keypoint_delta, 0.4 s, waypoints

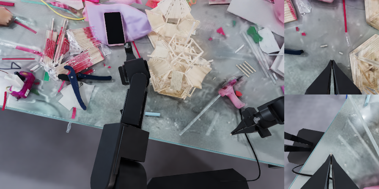R 358 656 173, -58 78 -22, -31 4 95, 3. L 3 660 395, -1 92 40, 96 -10 25, 3. Camera 699, 5 90 43, 100 -5 0

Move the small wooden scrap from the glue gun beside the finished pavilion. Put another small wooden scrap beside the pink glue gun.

R543447556481499544492497538 L498439415530488513538486529
